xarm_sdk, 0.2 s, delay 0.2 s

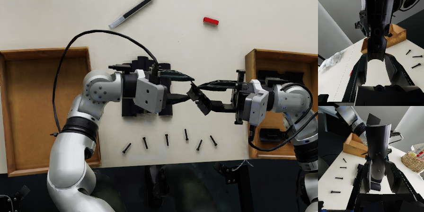R 273 -12 156, 6 98 -16, 89 2 46, 25. L 293 6 120, -2 -100 -5, -88 4 -47, 32. Camera 161 223 847, 13 -21 -97, -2 -98 21
right.set_servo_cartesian([273.5, -11.8, 156.5, 109.7, -61.1, 159.2])
right.set_gripper_position(262)
left.set_servo_cartesian([293.4, 5.7, 120.4, -96.1, -61.9, -175.9])
left.set_gripper_position(331)

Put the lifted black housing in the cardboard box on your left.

right.set_servo_cartesian([270.9, -19.0, 154.3, 112.4, -60.1, 157.8])
right.set_gripper_position(418)
left.set_servo_cartesian([292.9, 14.0, 120.1, -100.8, -62.1, -171.3])
left.set_gripper_position(221)
